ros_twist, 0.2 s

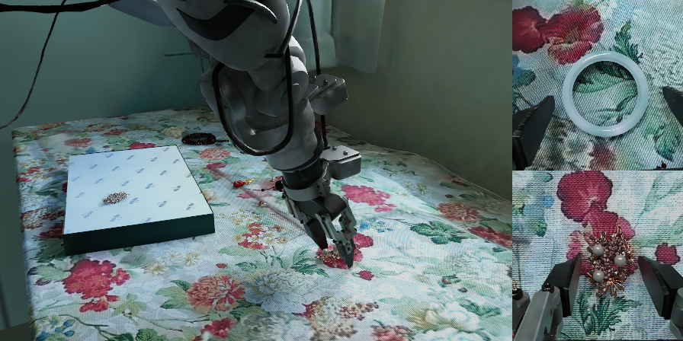R 576 -252 11, 42 6 -91, 15 -99 0, 51. L 707 260 9, 26 -33 -91, -77 -64 1, 86. Camera 219 -740 367, 41 84 -37, 90 -44 0

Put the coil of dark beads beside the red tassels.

right_twist: {linear: {x: 0.002, y: 0.000, z: 0.006}, angular: {x: 0.00, y: -0.01, z: 0.00}}
right_gripper: {position: 0.052}
left_twist: {linear: {x: 0.001, y: 0.002, z: 0.006}, angular: {x: 0.00, y: 0.00, z: 0.00}}
left_gripper: {position: 0.086}
